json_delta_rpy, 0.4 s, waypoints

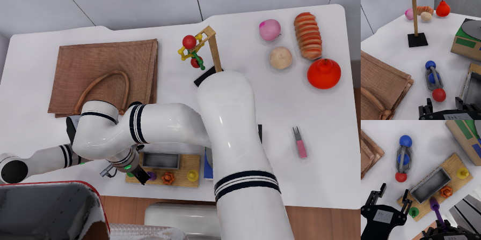R 178 69 120, -16 14 -98, -65 -76 0, 9. L 281 116 57, 35 -57 -74, -85 -53 0, 49. Camera 134 -204 831, 25 23 -94, 5 -97 -22

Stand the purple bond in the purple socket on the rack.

{"right": {"position": {"x": 1.4, "y": 0.0, "z": -7.8}, "rotation": {"roll": 0.0, "pitch": 0.0, "yaw": -0.1}, "grip": 0.00}, "left": {"position": {"x": 0.1, "y": -0.3, "z": 0.2}, "grip": 0.92}}
